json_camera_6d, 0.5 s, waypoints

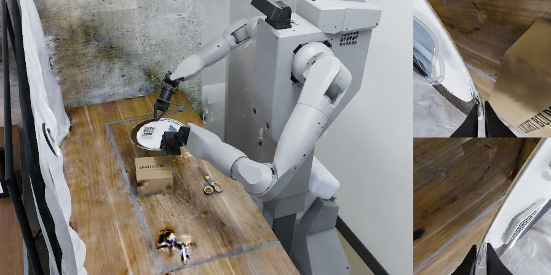R -238 -89 2261, -35 93 -16, 12 -12 -99, 10. L -191 51 2051, -56 30 77, 16 95 -25, 7. Camera 1337, 0 -83 -56
{"right": {"position": [-0.238, -0.089, 2.261], "rotation": [0.931, 0.359, 0.066, 0.117, -0.123, -0.985], "gripper": 0.010}, "left": {"position": [-0.191, 0.051, 2.051], "rotation": [0.811, 0.021, 0.584, 0.157, 0.955, -0.253], "gripper": 0.007}}

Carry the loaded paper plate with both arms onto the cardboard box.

{"right": {"position": [-0.246, -0.014, 2.137], "rotation": [0.921, 0.387, 0.043, 0.104, -0.138, -0.985], "gripper": 0.005}, "left": {"position": [-0.207, 0.132, 1.927], "rotation": [0.824, 0.034, 0.565, 0.132, 0.959, -0.251], "gripper": 0.001}}
